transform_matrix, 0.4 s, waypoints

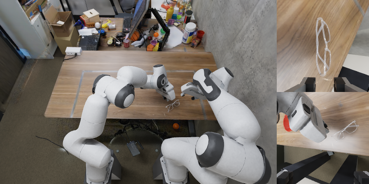R 328 -323 295, -1 50 -86, 0 -86 -50, 78. L 422 -222 99, -43 -28 -86, -72 -47 51, 23. Camera -185 -1 1176, 53 -1 -85, 0 -100 1
right matrix: 1.000 -0.002 -0.006 0.328 0.002 -0.863 0.504 -0.323 -0.006 -0.504 -0.863 0.295; gripper: 0.078
left matrix: 0.552 -0.717 -0.426 0.422 -0.834 -0.473 -0.284 -0.222 0.002 0.512 -0.859 0.099; gripper: 0.023

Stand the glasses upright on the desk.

right matrix: 1.000 -0.002 -0.001 0.327 -0.001 -0.863 0.505 -0.322 -0.002 -0.505 -0.863 0.296
left matrix: 0.508 -0.732 -0.454 0.426 -0.861 -0.430 -0.271 -0.236 0.002 0.529 -0.849 0.086; gripper: 0.024
